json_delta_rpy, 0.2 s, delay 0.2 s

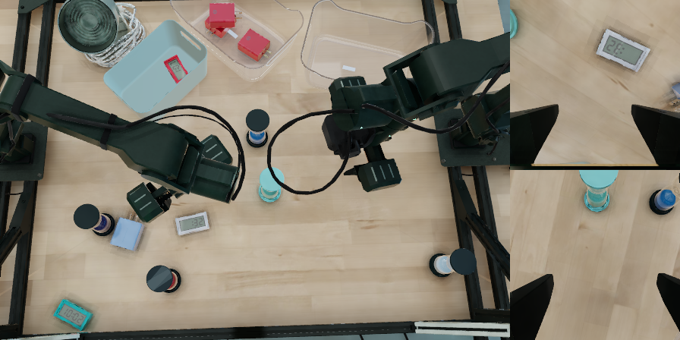R -69 -170 172, -7 33 -94, 97 23 1, 79. L -100 109 81, 9 -1 -100, -56 83 -6, 79. Camera -308 -4 909, 27 -2 -96, -4 -100 1

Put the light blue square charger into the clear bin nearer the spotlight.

{"left": {"position": {"x": -24.5, "y": 37.8, "z": -5.5}, "rotation": {"roll": 2.5, "pitch": -3.6, "yaw": -9.5}}}
